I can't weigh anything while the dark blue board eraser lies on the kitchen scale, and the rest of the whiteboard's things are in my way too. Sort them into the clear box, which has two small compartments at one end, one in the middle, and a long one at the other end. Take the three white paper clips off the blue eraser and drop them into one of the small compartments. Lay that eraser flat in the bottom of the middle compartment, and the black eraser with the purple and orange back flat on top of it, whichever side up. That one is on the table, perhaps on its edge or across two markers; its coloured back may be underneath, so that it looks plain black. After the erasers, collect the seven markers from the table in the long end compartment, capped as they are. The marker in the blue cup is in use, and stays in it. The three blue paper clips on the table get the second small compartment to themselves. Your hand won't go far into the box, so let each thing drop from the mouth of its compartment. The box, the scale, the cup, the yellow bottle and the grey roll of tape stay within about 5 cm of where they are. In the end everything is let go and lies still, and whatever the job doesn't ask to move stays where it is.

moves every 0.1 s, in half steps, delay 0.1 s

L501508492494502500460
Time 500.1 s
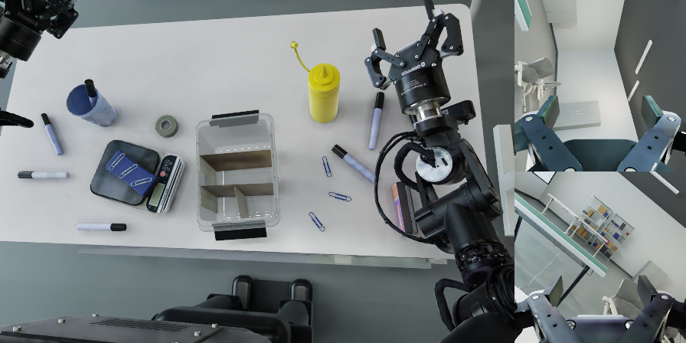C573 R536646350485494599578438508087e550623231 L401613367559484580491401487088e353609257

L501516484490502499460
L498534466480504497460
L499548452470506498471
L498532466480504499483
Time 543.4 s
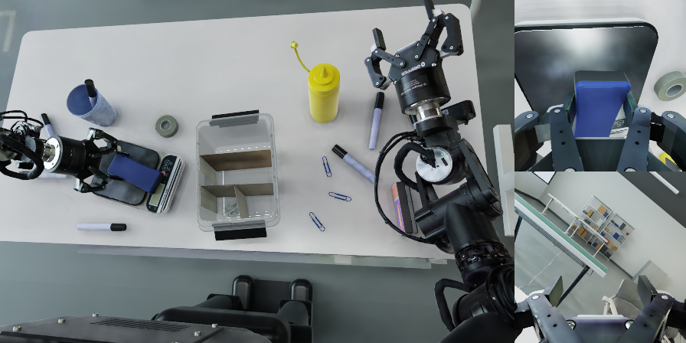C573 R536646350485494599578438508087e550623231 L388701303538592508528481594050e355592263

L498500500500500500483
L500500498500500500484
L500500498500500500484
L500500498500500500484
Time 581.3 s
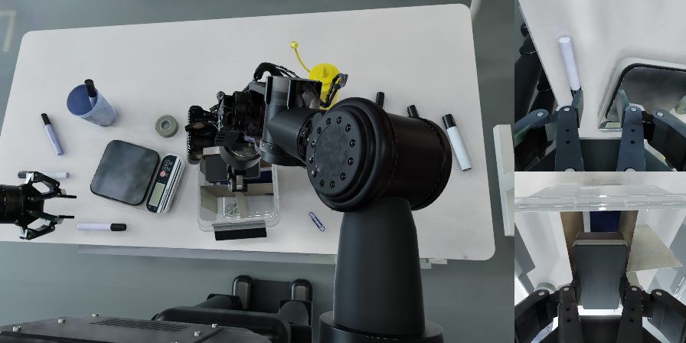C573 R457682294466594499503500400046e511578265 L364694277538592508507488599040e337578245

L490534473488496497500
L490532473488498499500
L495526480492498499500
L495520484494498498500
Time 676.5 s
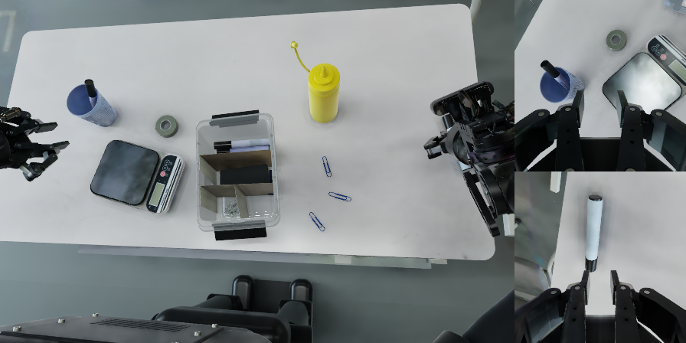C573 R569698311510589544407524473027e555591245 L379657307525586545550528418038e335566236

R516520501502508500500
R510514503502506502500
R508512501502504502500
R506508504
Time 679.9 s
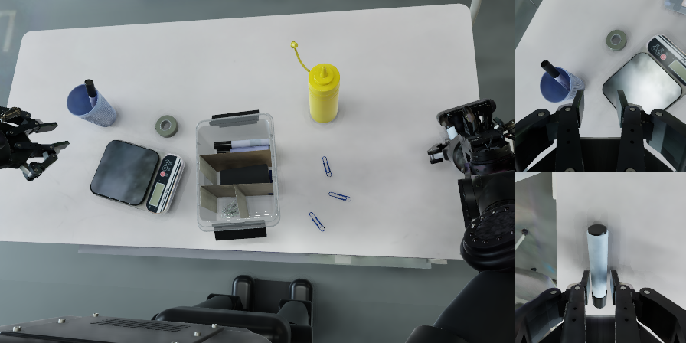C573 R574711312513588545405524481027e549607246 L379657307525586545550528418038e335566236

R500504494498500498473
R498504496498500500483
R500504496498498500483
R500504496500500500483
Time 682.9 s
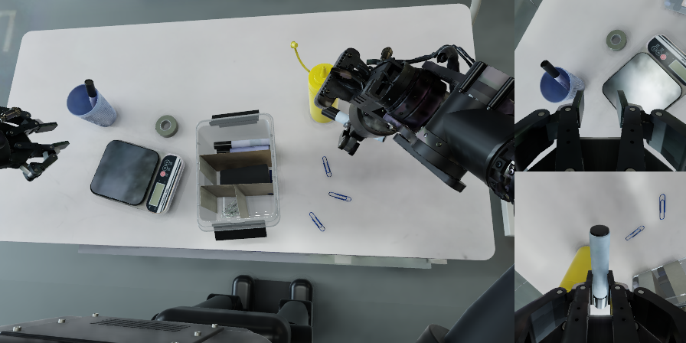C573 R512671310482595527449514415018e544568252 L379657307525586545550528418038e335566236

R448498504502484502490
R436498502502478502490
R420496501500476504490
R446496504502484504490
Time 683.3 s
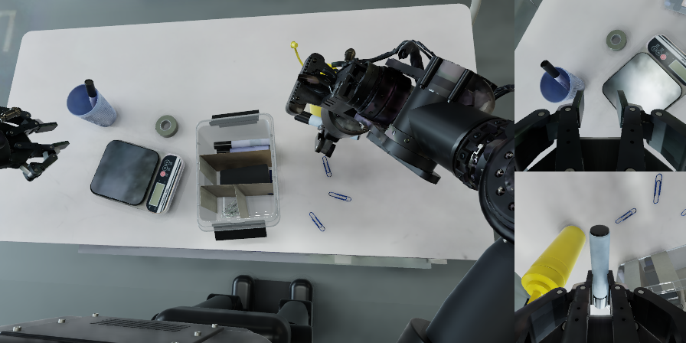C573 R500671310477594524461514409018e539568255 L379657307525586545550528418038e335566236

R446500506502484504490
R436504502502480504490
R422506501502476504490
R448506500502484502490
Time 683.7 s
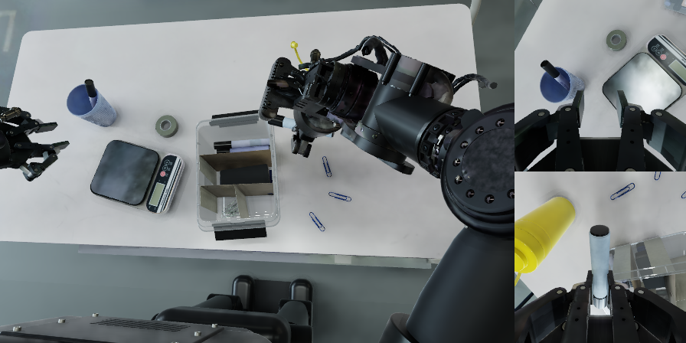C573 R488672310472593522473514405018e533570258 L379657307525586545550528418038e335566236

R448506502502484504490
R438510502502480506490
R424510499502476506490
R448508500502484502490
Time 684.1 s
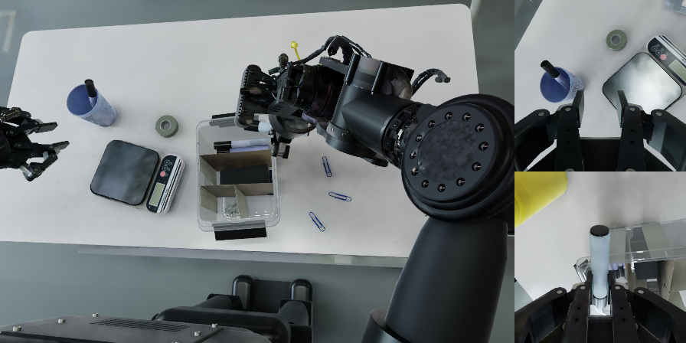C573 R476673310467592519485514402018e527573261 L379657307525586545550528418038e335566236

R446508500502484504490
R440510502502482506490
R438510498502482506490
R452508499502486504490
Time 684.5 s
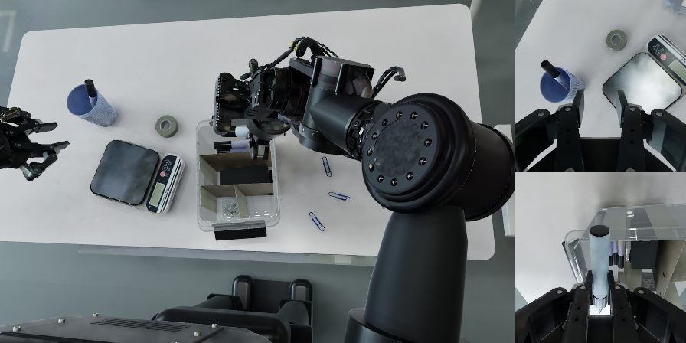C573 R465675310462591516496516401018e521576264 L379657307525586545550528418038e335566236

R462512501502490502490
R472514502502492502490
R476514500502492502490
R482510501502494502490
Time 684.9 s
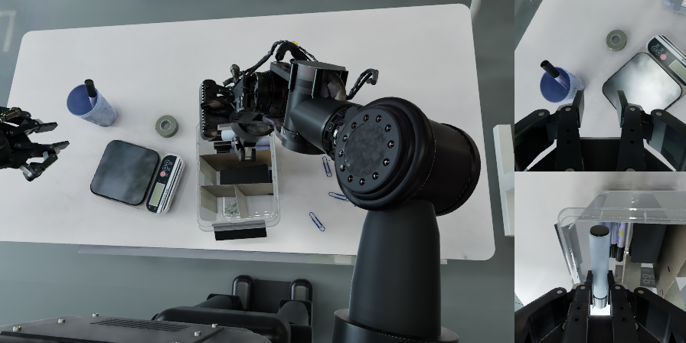C573 R459678310460591515502517401018e517579265 L379657307525586545550528418038e335566236

R484510501
R486508501500496502490
R490510501
R496512500
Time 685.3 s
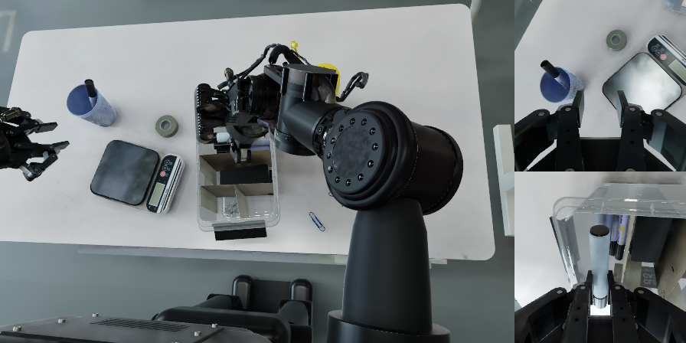C573 R457680310459590514504517402018e515582265 L379657307525586545550528418038e335566236

R498512500
R498506502
hold
hold
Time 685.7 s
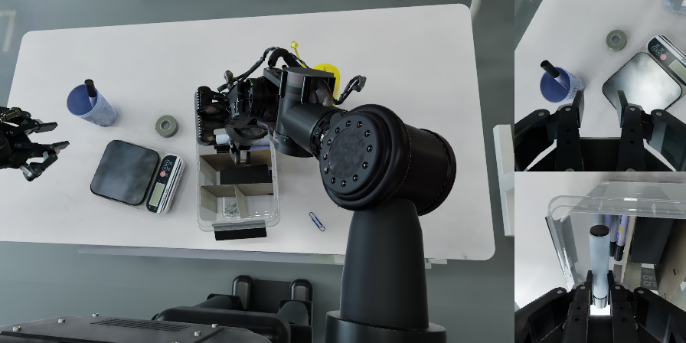C573 R456681309459590513504517401018e514583265 L379657307525586545550528418038e335566236

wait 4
R502500500502500500515
R502500500502500500515
R502500500500500500513
hold
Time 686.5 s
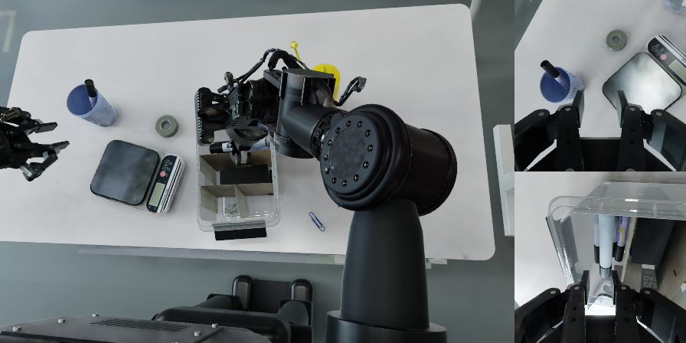C573 R456681310459590514504518402031e514583265 L379657307525586545550528418038e335566236

hold
hold
hold
hold
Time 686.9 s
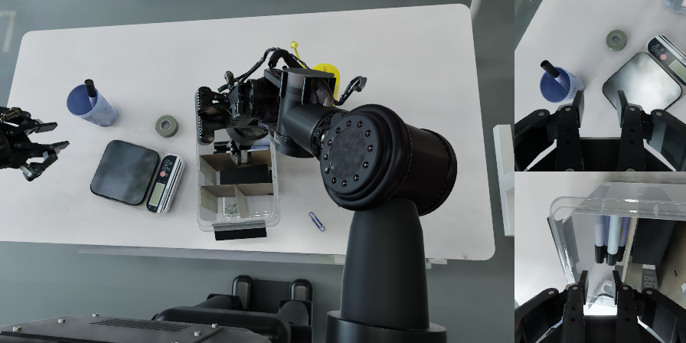C573 R457681310459590514504518402031e515582265 L379657307525586545550528418038e335566236

hold
R502490500
R504482498
R525474490498504500500
R545470481496508502500
R561478478496510502492
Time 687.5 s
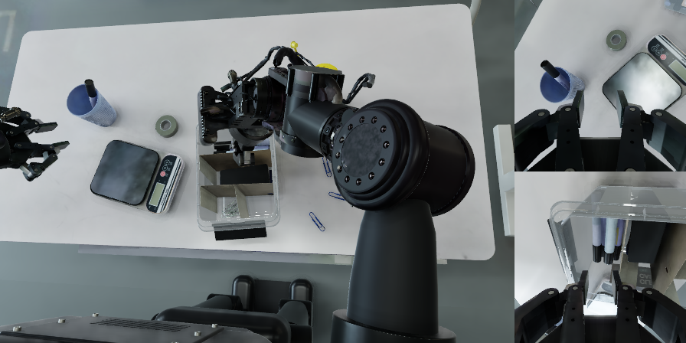C573 R461677307459590514502516401031e519579264 L379657307525586545550528418038e335566236

R568490475496510502492
R568496471494510502495
R568496471494512502500
R568498473496512502500
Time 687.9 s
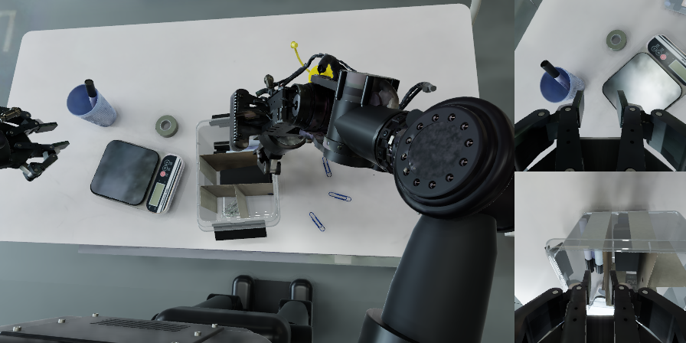C573 R474676301458590513495512401025e531574260 L379657307525586545550528418038e335566236

R570498471496512502500
R545498481496508502500
R545504483496508502500
R555512476494508502500
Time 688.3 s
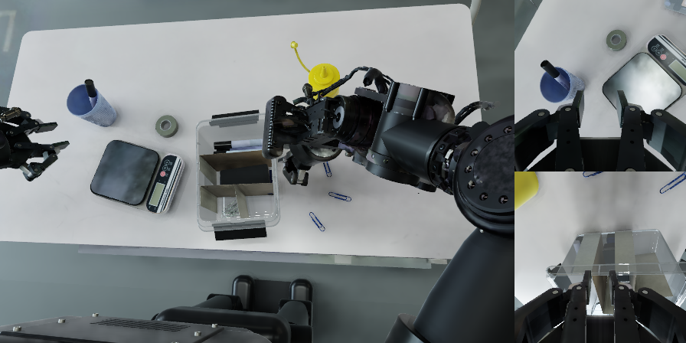C573 R485676297457589514489510401025e540573256 L379657307525586545550528418038e335566236

R566518471494512502500
R556532474494512502500
R551548477492512503500
R549554477492512503500
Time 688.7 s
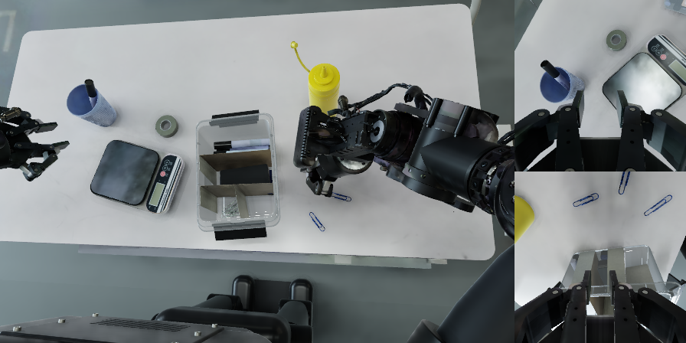C573 R496682292457589514481506402025e545575252 L379657307525586545550528418038e335566236

R545556479494512502500
R543562481494510500500
R539562481494510500500
R525544484494508500500
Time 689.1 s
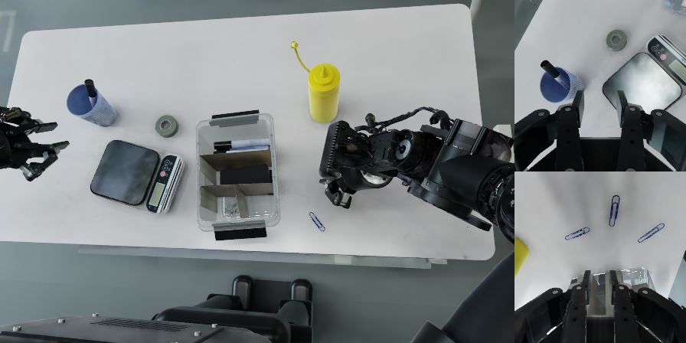C573 R505693289457589514474502404025e548582251 L379657307525586545550528418038e335566236

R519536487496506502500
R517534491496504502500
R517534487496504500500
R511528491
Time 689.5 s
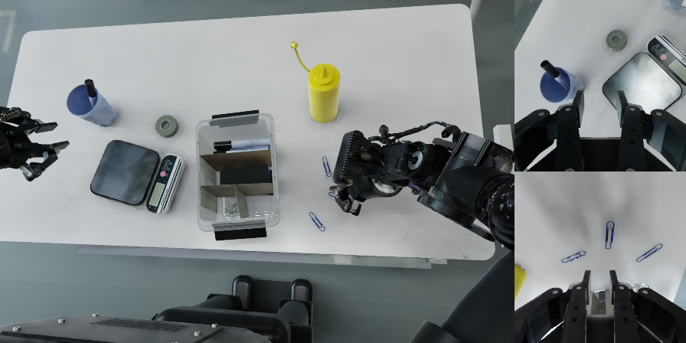C573 R509699287457589513470500404025e549587251 L379657307525586545550528418038e335566236

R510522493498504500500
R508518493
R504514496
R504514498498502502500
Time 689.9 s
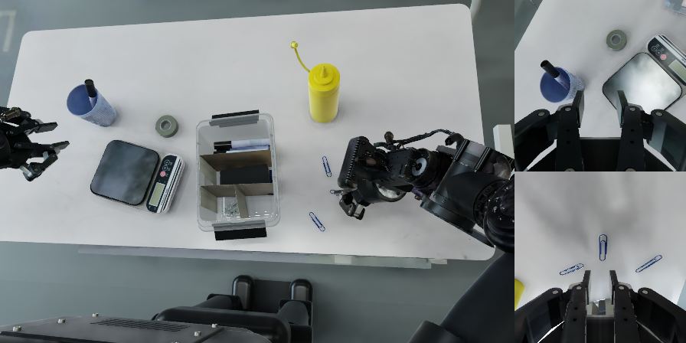C573 R511703286457589514469499405025e549590251 L379657307525586545550528418038e335566236

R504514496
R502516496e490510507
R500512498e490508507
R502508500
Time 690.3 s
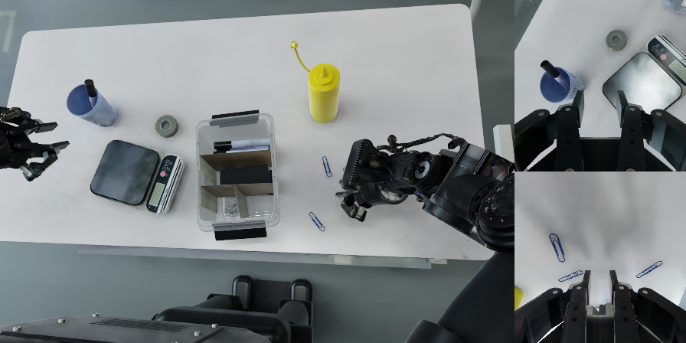C573 R512705286456589513468498405025e548592251 L379657307525586545550528418038e335566236

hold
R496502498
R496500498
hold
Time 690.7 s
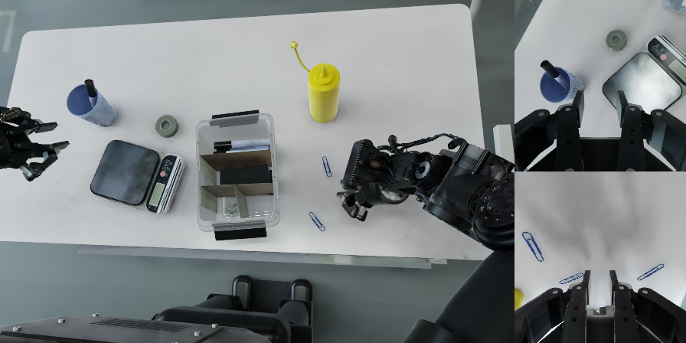C573 R512706286456589513468498405025e548592251 L379657307525586545550528418038e335566236

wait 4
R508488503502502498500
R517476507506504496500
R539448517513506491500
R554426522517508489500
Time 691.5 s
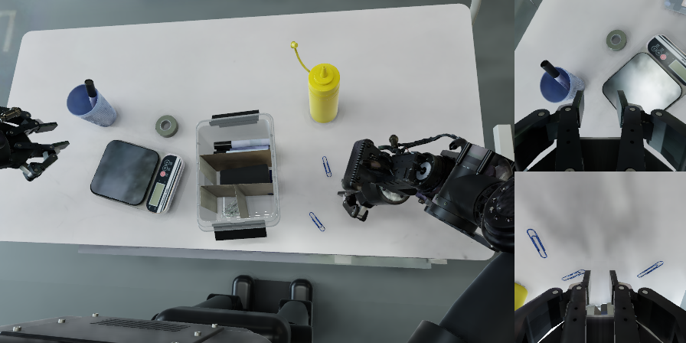C573 R514701286459590517466503406025e550587249 L379657307525586545550528418038e335566236

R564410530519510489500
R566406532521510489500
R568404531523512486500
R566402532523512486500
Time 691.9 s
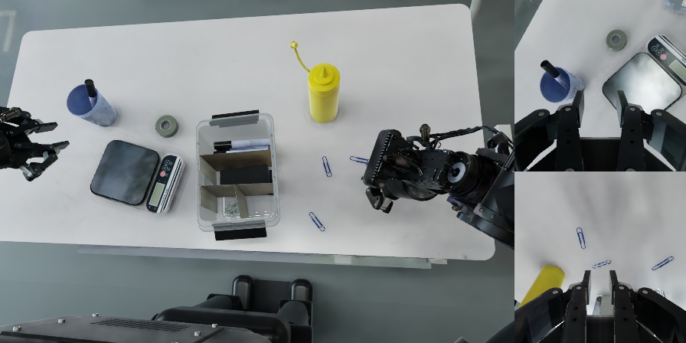C573 R527684291469590532461518410025e557573240 L379657307525586545550528418038e335566236

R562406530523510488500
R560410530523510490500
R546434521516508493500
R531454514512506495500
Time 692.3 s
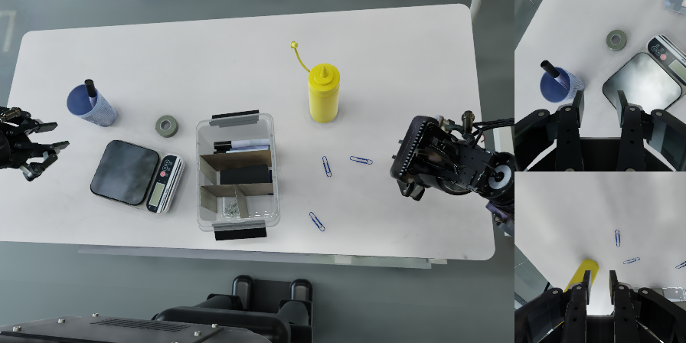C573 R538667296477586545458533416025e561565229 L379657307525586545550528418038e335566236

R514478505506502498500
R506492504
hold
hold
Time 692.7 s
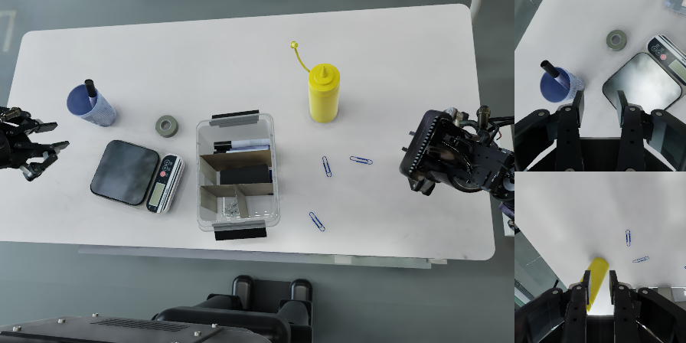C573 R540665297479585548458536417025e562564227 L379657307525586545550528418038e335566236

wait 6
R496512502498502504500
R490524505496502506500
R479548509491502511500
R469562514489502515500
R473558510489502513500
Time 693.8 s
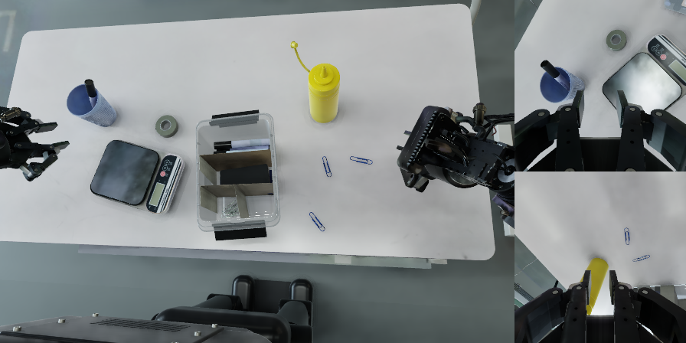C573 R537672300473585545453529417025e560568233 L379657307525586545550528418038e335566236

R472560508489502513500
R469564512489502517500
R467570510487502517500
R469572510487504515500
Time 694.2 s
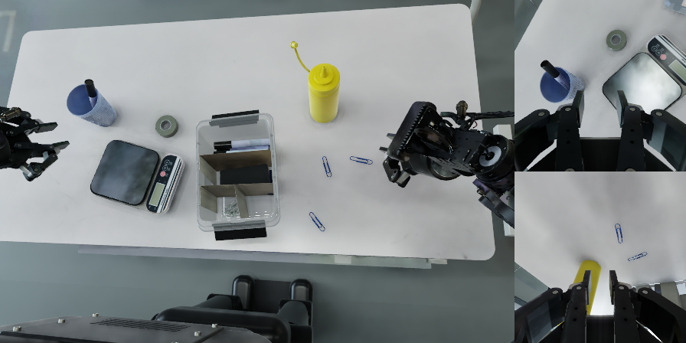C573 R531684303465585539448518416025e556577242 L379657307525586545550528418038e335566236

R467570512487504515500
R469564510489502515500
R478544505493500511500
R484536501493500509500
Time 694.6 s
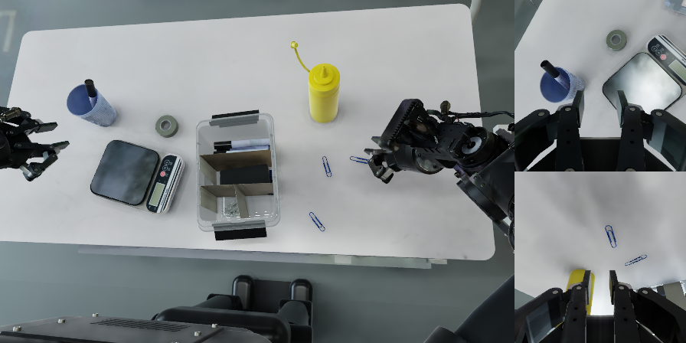C573 R526695305458584534446507416025e552589248 L379657307525586545550528418038e335566236

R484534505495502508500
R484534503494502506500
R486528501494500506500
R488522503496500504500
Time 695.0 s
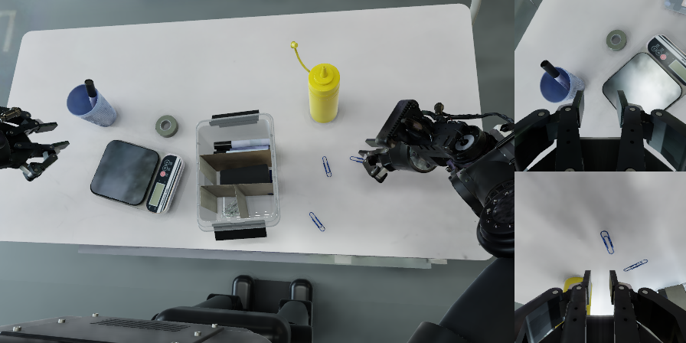C573 R524700306455584531445501417025e549597250 L379657307525586545550528418038e335566236

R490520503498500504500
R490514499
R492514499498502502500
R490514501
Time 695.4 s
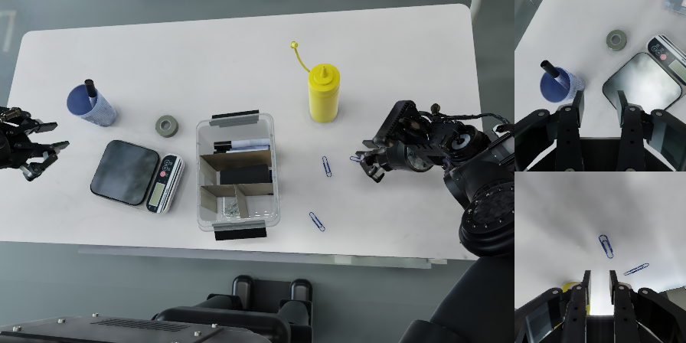C573 R523703307454583531444500417025e546601250 L379657307525586545550528418038e335566236

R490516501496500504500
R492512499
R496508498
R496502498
